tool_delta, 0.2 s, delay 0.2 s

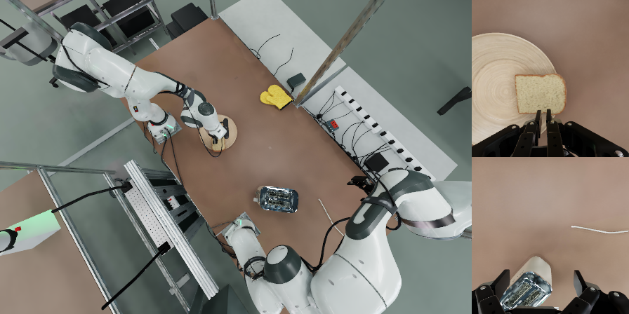R 565 662 -52, -4 100 -3, 56 0 -83, 89. L -132 918 281, 1 99 -11, 9 -11 -99, 11. Camera 1094, 1 99 17, 100 -1 0

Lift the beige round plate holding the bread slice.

L489575559498499509490
